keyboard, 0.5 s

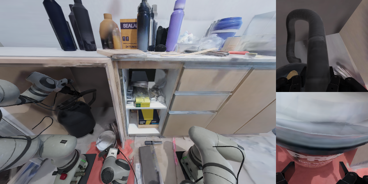R -234 902 310, -21 79 58, 82 -18 55, 88. L -608 480 669, 37 80 47, 92 -24 -32, 47. Camera 949, 1 54 84, 100 -2 0

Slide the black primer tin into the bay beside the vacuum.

R> r3 w4 k1 q3 L> x40
